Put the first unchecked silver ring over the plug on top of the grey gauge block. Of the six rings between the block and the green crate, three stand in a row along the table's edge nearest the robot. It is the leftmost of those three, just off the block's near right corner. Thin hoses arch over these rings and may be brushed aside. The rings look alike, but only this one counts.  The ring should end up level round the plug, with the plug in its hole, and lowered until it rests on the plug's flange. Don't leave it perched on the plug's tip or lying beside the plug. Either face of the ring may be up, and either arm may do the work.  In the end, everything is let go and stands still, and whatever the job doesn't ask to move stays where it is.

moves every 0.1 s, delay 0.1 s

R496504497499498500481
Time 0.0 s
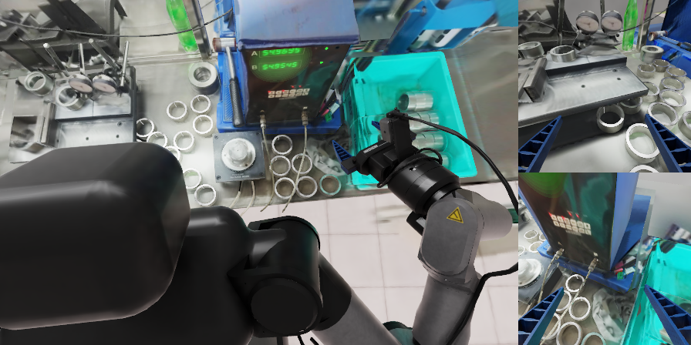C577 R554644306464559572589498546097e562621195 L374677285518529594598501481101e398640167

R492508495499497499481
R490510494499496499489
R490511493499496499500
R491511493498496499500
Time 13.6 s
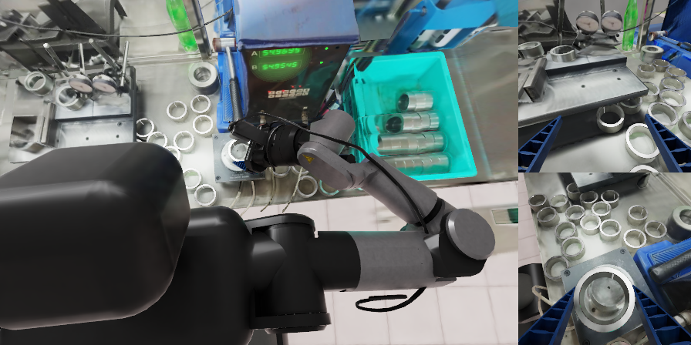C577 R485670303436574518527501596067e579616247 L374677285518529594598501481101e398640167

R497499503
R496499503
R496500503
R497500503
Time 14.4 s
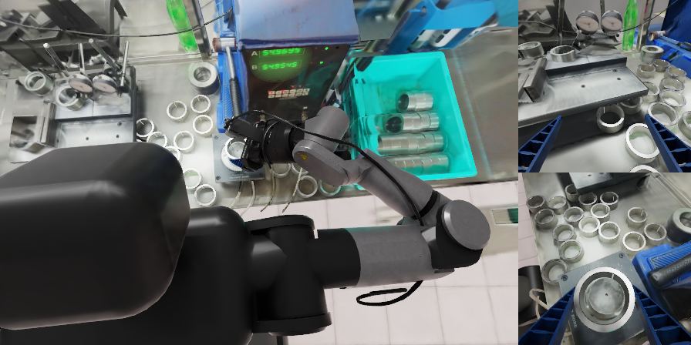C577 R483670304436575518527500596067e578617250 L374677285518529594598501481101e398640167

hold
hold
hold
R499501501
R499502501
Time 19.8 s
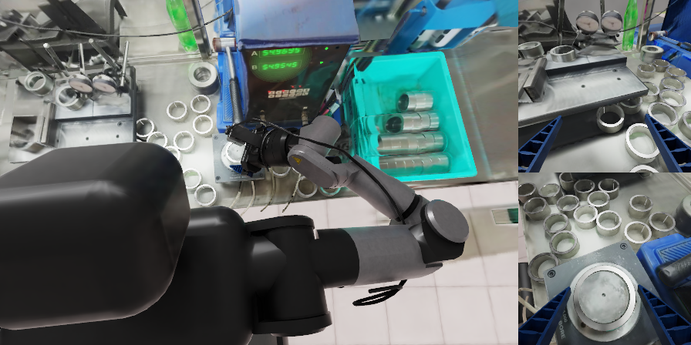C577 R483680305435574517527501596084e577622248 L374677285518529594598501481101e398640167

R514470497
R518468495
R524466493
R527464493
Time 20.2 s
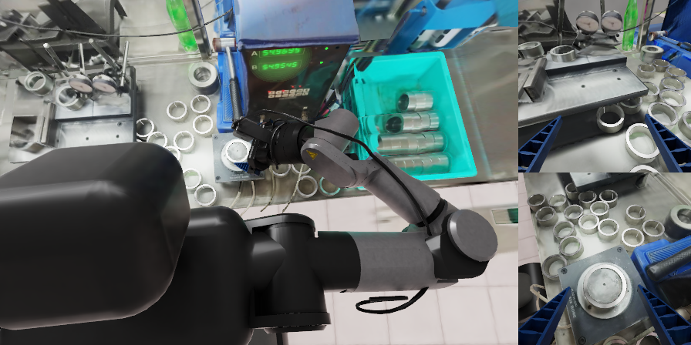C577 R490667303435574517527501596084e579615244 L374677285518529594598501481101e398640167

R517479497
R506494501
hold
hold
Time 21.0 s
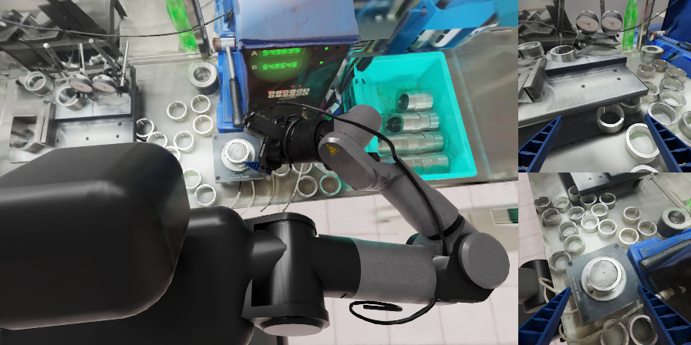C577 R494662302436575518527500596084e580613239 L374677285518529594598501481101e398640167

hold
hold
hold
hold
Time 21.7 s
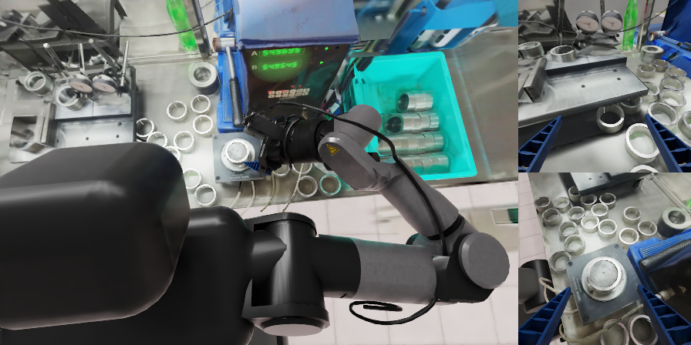C577 R494662302436575518527500596084e580613239 L374677285518529594598501481101e398640167

done
